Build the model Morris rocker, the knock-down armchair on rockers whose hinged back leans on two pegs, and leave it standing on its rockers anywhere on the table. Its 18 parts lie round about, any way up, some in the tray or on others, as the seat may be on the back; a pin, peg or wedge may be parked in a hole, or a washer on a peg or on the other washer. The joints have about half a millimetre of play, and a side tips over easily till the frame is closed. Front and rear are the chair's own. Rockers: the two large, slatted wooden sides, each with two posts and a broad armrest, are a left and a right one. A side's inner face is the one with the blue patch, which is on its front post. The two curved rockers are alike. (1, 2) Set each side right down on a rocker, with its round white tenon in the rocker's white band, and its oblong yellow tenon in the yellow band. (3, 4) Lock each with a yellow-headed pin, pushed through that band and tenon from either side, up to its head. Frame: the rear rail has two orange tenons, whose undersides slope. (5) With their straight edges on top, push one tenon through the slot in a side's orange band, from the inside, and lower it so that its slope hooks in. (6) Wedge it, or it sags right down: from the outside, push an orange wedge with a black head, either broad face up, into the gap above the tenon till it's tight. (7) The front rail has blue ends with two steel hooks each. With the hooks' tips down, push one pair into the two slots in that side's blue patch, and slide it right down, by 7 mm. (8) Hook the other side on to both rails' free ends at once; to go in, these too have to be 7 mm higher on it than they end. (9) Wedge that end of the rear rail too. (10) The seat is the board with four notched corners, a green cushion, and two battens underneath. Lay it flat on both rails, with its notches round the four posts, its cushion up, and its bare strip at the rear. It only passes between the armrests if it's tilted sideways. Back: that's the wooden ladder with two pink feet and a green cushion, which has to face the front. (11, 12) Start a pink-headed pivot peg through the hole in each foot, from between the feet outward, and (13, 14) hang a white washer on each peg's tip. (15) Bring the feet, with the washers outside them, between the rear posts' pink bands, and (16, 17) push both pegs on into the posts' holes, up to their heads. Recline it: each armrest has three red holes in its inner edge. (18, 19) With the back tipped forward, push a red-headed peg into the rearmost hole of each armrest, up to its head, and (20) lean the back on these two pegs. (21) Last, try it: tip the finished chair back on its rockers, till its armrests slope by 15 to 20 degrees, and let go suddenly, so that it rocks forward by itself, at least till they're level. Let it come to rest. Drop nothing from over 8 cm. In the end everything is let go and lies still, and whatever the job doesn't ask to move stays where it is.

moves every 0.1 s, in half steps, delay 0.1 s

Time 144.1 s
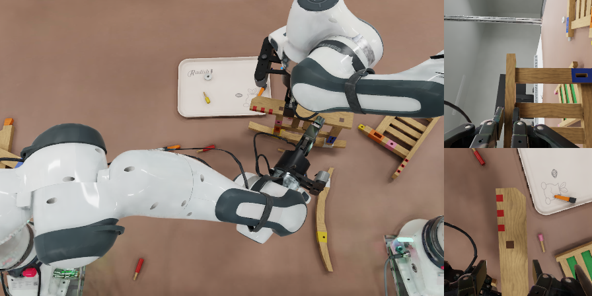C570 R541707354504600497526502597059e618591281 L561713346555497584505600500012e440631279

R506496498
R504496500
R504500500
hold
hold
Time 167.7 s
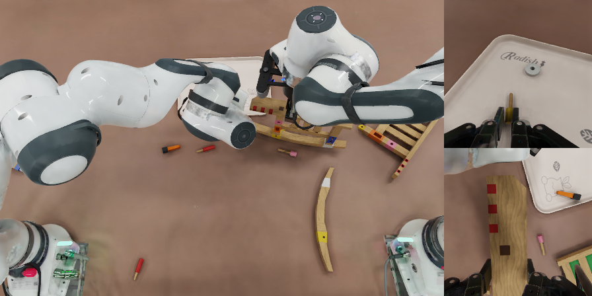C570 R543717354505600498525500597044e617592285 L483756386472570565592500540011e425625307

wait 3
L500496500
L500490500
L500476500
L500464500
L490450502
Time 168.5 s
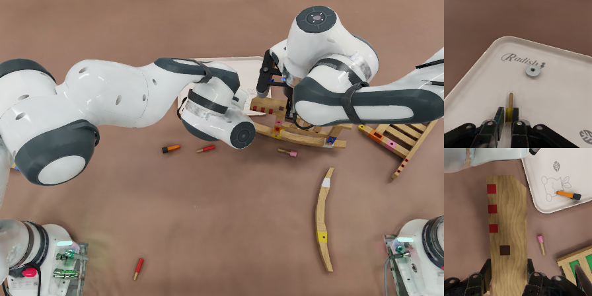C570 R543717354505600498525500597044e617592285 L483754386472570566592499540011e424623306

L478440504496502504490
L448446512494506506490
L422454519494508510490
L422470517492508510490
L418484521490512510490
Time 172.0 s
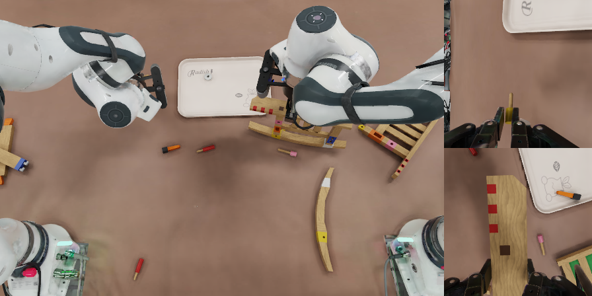C570 R543717354505600498525500597044e617592285 L429744399495570571504571430011e396603305

L514484500502546538490
L520484498502546538490
L524482496504546538490
L526482494504548538490
L526482494504548538490
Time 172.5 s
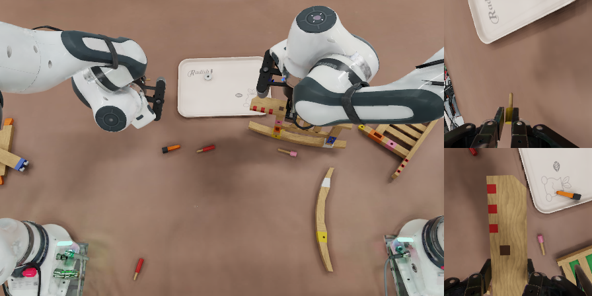C570 R543717354505600498525500597044e617592285 L432744397499570571470568433011e396602304

L524484496504546538490
L522484496506546538490
L524482496506546538490e492494494
L524482496506546536490e492494494
L524482496508546536490
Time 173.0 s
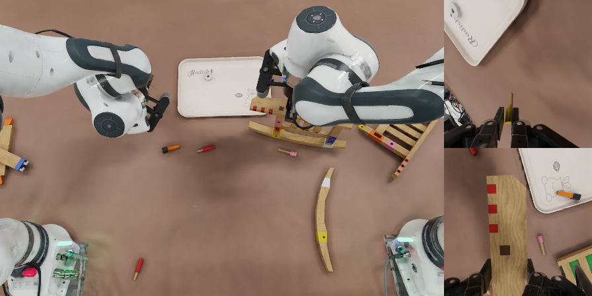C570 R543717354505600498525500597044e617592285 L435744393503570571439558446011e396602303

L524482496508546536490
L524482496508546538490
L528482494510548538490
L532482494510548538490
L532482492510548536490
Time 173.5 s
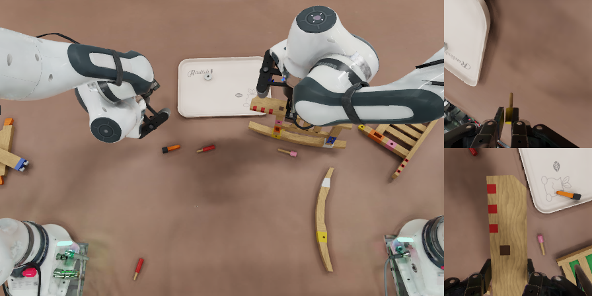C570 R543717354505600498525500597044e617592285 L438743390508570571416543468011e396601301

L530480494510546536490
L526480494512546536490
L524480496512546538490
L524480494512546538490
L524480496514546538490
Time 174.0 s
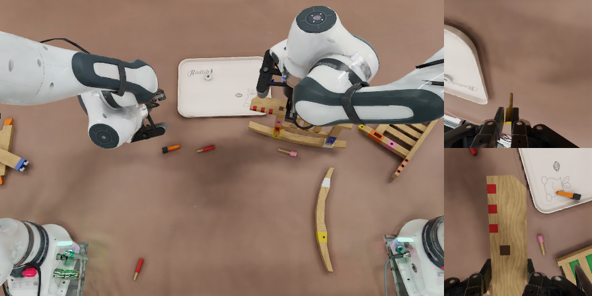C570 R543717354505600498525500597044e617592285 L441743386513569571403524494011e397601300

L526480494514546536490
L526480494514546536490
L526480496514546536490
L526480496516546536490
L526480496516546536490
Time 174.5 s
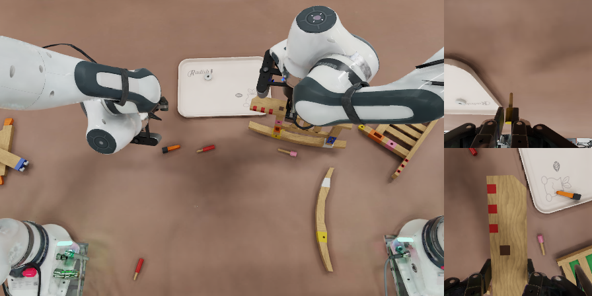C570 R543717354505600498525500597044e617592285 L444743383518569571403502522011e397600298

L526480494516546538490
L526478494518546538490
L526478494518546536490
L526478494518546536490
L526478496520546536490
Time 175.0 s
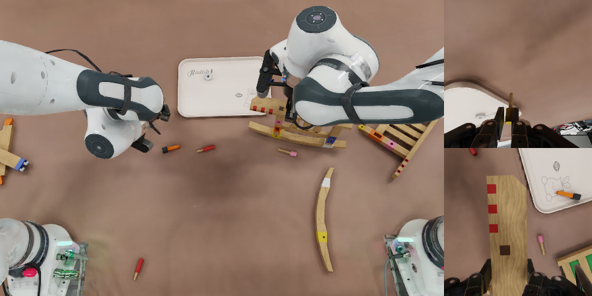C570 R543717354505600498525500597044e617592285 L447742379522568570414480547011e398600296

L526478496520546536490
L526478498520544534490
L524478498520542532490
L522478502518532524490
L522478502518530522490
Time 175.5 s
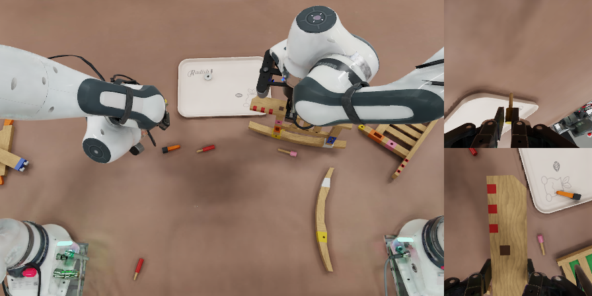C570 R543717354505600498525500597044e617592285 L450742376526568569434461564011e398599294

L522478504518530522490e488494498
L524478504518532524490e488494498
L520476508516524516490
L516476514514514510490
L512478518512508506490
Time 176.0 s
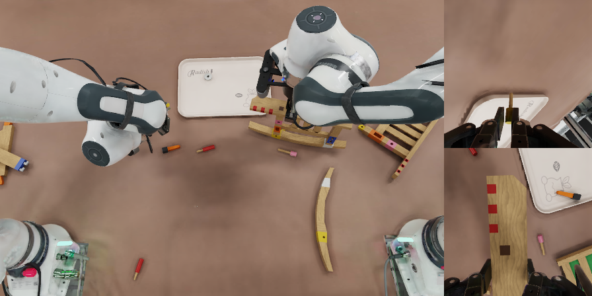C570 R543717354505600498525500597044e617592285 L452742373528568568448451571011e398599294

L510478520510506504490
L510480520510504502490
L510480520510504502490
L510482518508502502490
L506488512
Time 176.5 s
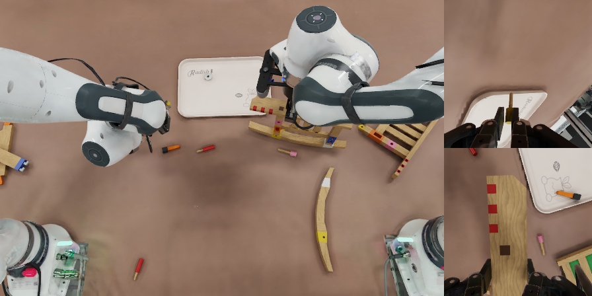C570 R543717354505600498525500597044e617592285 L453740375529566569451448570011e397598294

L504494506
L502498504
hold
L502504500
L502504500
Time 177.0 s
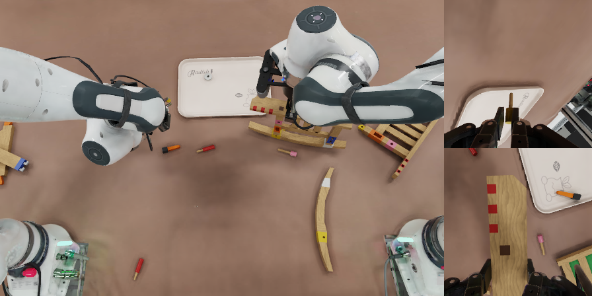C570 R543717354505600498525500597044e617592285 L453739376529565570451447569011e396598293

L502504500
L502504500
L502504500
L502504500
L502504500
L502504500
L510504492504514510490
L520504484510526520490
L530504476514534526490
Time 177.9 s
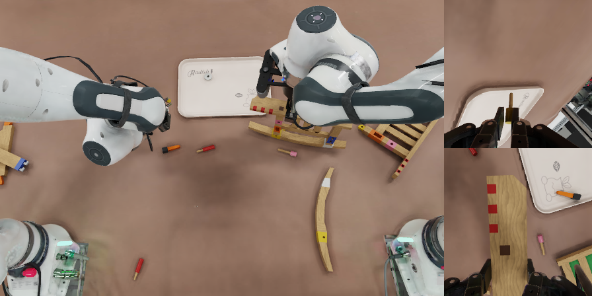C570 R543717354505600498525500597044e617592285 L454739375529565570456444570011e397598293

L538504468514540530490
L542504464516542530490
L542504464518542532490
L542504464518542532490
L542504466518540532490
